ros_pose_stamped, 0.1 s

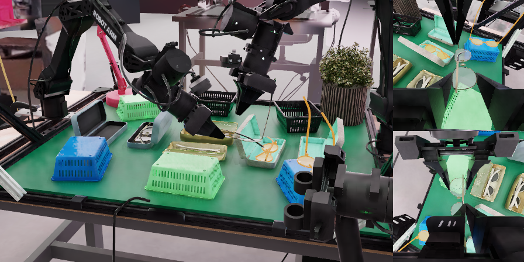R -168 -109 152, -25 29 -92, 91 39 -12, 0. L -209 -66 110, 24 -75 -62, -91 -39 12, 44. Camera -1178 -266 485, 91 23 -35, 25 -97 0
right_pose: {position: {x: -0.1683, y: -0.1086, z: 0.1520}, orientation: {x: -0.550, y: -0.812, z: -0.053, w: 0.187}}
right_gripper: {position: 0.0000}
left_pose: {position: {x: -0.2093, y: -0.0656, z: 0.1098}, orientation: {x: 0.766, y: -0.472, z: 0.331, w: 0.284}}
left_gripper: {position: 0.0441}

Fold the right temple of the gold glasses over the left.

right_pose: {position: {x: -0.1435, y: -0.1313, z: 0.1880}, orientation: {x: -0.550, y: -0.813, z: -0.052, w: 0.187}}
left_pose: {position: {x: -0.2092, y: -0.0656, z: 0.1098}, orientation: {x: 0.766, y: -0.471, z: 0.332, w: 0.284}}
left_gripper: {position: 0.0000}
